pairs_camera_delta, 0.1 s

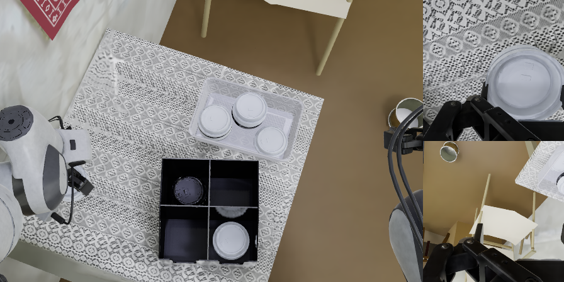R 345 -18 879, -2 -18 98, -100 9 -1, 88. L -313 85 1172, 3 34 94, -81 -54 21, 78. Camera 1221, 0 -31 -95

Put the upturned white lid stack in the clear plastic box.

L: position x=+31 y=-32 z=-17 rotation rx=+1.1 ry=-3.2 rz=-5.3 grip=-17
